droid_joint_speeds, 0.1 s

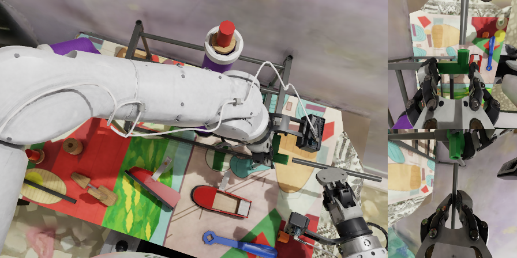R joints -143 -26 115 -130 -129 -1 0, 366 -264 256, 82 46 -34, 28 19 94, 10. L joints -25 -92 37 -80 -17 -18 -25, 389 -143 233, -1 -50 -86, -100 -5 4, 70. Camera 221 -5 960, 21 7 -98, 30 -95 0

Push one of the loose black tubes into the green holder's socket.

[0.03, 0.03, -0.08, -0.03, -0.01, 0.00, 0.08, 1.00, 0.00, 0.00, 0.00, 0.00, 0.00, 0.00, 0.00, 0.76]
